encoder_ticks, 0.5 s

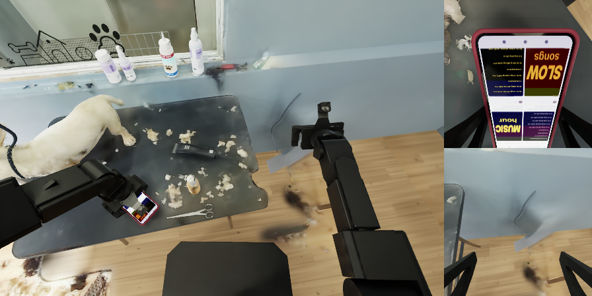R joints -5 8 1 -85 -1 0 35, 598 -259 180, 82 -6 -56, 1 -99 12, 99. L joints 23 -45 -64 78 -43 -57 3, 394 331 33, -1 -2 -100, -81 58 0, 82. Torso joints 20. Base. Camera 217 26 709, 50 0 -87, 1 -100 0
1996,2140,2058,1076,2036,2054,2442,99,2313,1534,1318,2939,1559,1395,2082,82,20,0,0,2048

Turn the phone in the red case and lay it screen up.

1996,2140,2058,1076,2036,2054,2442,100,2426,1521,1065,2956,1297,1545,2283,41,20,0,0,2048
